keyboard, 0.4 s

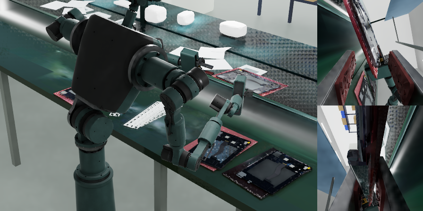R 365 984 2042, 28 7 96, -6 100 -6, 9. L 240 976 2196, 85 5 -52, -12 -95 -29, 31. Base. Head 0 62. Camera 1126, 0 47 88, 100 0 0

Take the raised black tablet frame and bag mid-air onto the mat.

R> a3 r19 s3 i2 l3 x9 L> d23 r17 w16 k15 q1 j7 z19
